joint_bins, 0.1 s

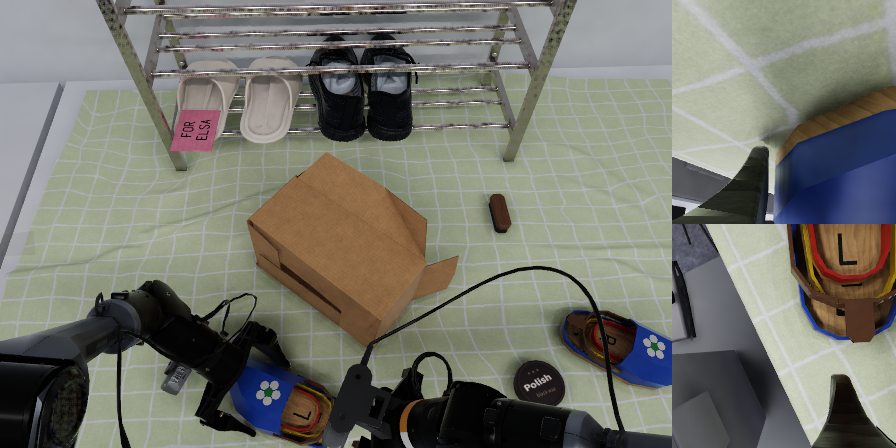R joints 66 87 -47 1 30 0, 137 7 85, 16 37 -92, 91 -41 -1, 36. L joints -7 103 -43 -43 58 -39, 203 150 20, -28 -57 -78, 90 -44 0, 99. Camera 6 50 777, 54 -2 -84, -3 -100 0

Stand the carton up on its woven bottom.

128 126 127 127 131 129 92 127 127 129 127 127 128 255
